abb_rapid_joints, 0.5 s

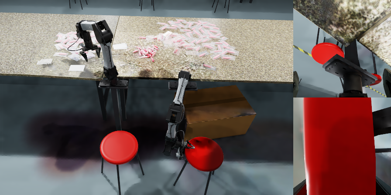R joints 164 205 112 1 -84 -2, -339 -337 -316, -27 -96 -9, 2 9 -100, 66. L joints 46 93 76 -90 -5 3, 139 423 150, -26 -16 -95, 66 -75 -6, 98. Camera -1225 3 1098, 71 0 -70, 2 -100 2
T_ROB_R: MoveAbsJ [164.0,204.8,112.1,1.1,-84.5,-2.3], vmax, fine, tool0;
T_ROB_R: g_MoveTo 65.6;
T_ROB_L: MoveAbsJ [46.0,93.4,75.9,-89.9,-4.7,3.2], vmax, fine, tool0;
T_ROB_L: g_MoveTo 98.2;

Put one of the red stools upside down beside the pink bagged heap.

T_ROB_R: MoveAbsJ [164.9,204.7,113.0,-0.2,-85.0,-0.8], vmax, fine, tool0;
T_ROB_R: g_MoveTo 0.0;
T_ROB_L: MoveAbsJ [73.1,114.3,65.5,-80.8,-18.8,-6.5], vmax, fine, tool0;
